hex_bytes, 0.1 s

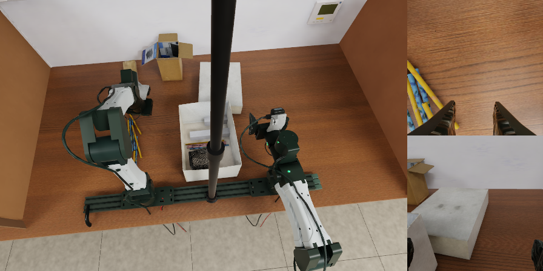R 213 702 450, -21 8 98, 98 5 20, 93. L -270 793 529, 0 94 33, 100 3 -8, 32. Camera 890, -1 89 46, 100 2 0

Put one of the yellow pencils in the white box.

80080080080080080000083B77686E84181872EAB2
